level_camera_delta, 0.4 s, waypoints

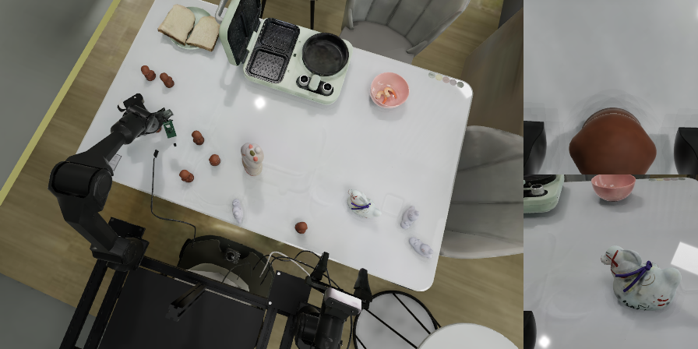R 208 746 -74, 35 31 88, 93 0 -37, 83. L -369 916 369, -19 94 27, 85 1 53, 62. Camera 944, 0 98 21, 100 0 0

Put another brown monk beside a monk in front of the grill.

R500500500500500500501 L499502504501499499438
